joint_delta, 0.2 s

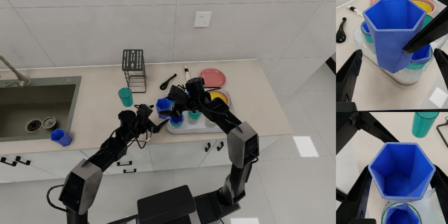R joints 17 109 -103 31 36 -25, 410 -120 216, 45 76 -46, 86 -51 1, 67. L joints -43 120 -95 -11 -16 7, 390 -92 193, 47 -85 -24, -88 -48 -1, 95. Camera -3 -3 869, 49 -16 -85, -28 -96 2

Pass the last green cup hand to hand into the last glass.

R486500475521495505459 L526454585457525492501
